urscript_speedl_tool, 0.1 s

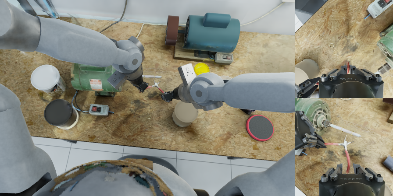R 75 788 299, -32 91 28, 89 19 41, 29. L -24 799 325, 14 99 1, -70 9 71, 9. Camera 941, 0 94 34, 100 0 0

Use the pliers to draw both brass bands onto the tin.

speedl(in_tool([0.006, 0.008, 0.002, 0.54, -0.14, 0.17]), a=5) # right
rq_move(179) # right
speedl(in_tool([0.000, 0.000, 0.000, 0.00, 0.00, 0.00]), a=5) # left
rq_move(255) # left
